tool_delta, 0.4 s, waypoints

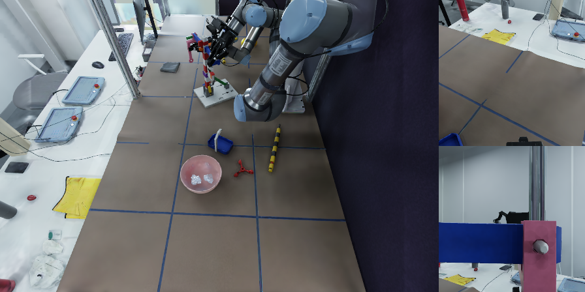R -191 735 1257, -89 -1 -45, -45 -1 89, 18. L -52 646 993, -61 72 -33, -47 1 89, 24. Camera 1016, -1 82 58, 100 2 0

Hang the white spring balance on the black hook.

R500500500500500500501 L495500501500500500476
